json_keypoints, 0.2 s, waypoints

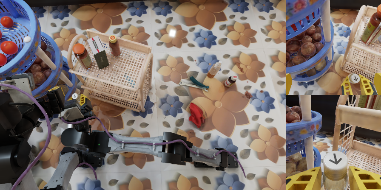R 214 273 264, 97 23 -4, 23 -97 12, 29. L 179 333 424, 83 10 -56, 13 -99 2, 93. Camera -26 23 987, 33 0 -94, 0 -100 0
{"right": {"points": [97.3, 245.4, 268.3, 208.6, 296.0, 260.8, 219.7, 249.0, 266.4]}, "left": {"points": [79.9, 321.3, 490.9, 186.4, 277.1, 425.3, 171.5, 389.0, 423.0]}}

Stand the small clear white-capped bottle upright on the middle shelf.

{"right": {"points": [116.7, 241.4, 268.7, 230.0, 286.0, 261.6, 238.6, 243.4, 266.6]}, "left": {"points": [79.7, 321.3, 490.7, 186.1, 277.0, 425.1, 171.3, 389.0, 422.9]}}
